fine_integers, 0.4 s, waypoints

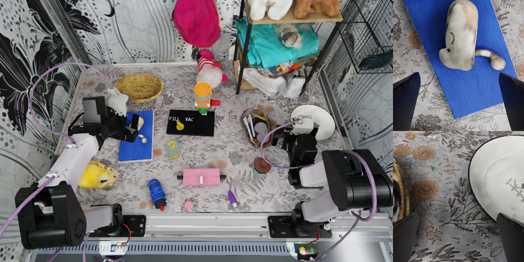R 340 -326 47, 96 -13 -26, -12 -99 4, 90. L 325 298 108, 66 -18 -73, -30 -95 -4, 90. Camera -117 6 852, 50 3 -86, 1 -100 -3
33997,-32583,4730,24076,-1050,18415,9020,32470,29841,10825,28128,-4584,11214,8973

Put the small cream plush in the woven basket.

34000,-32583,4734,24074,-1050,18417,9020,36003,28795,8162,28095,-5156,10863,8973
